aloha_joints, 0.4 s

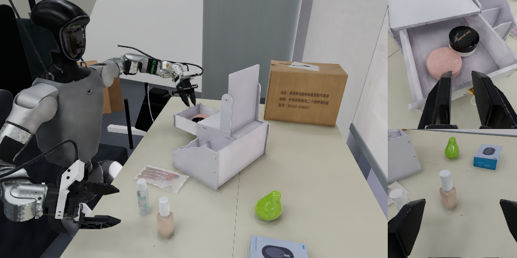R joints 3 -49 -35 -2 38 33 59, 283 -288 144, 81 50 -31, 50 -86 -7, 80. L joints -13 92 -24 30 -70 -6 -71, 277 296 126, 55 -67 -49, -76 -65 4, 21. Camera 561 -673 566, -24 85 -48, 96 27 0
[-0.234, 1.609, -0.427, 0.520, -1.226, -0.112, -1.236, 0.26, 0.060, -0.853, -0.612, -0.043, 0.661, 0.573, 1.023, 1.00]

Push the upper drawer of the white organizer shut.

[-0.058, 1.401, -0.359, 0.787, -1.444, -0.403, -1.327, 0.25, 0.060, -0.853, -0.612, -0.043, 0.661, 0.573, 1.023, 1.00]
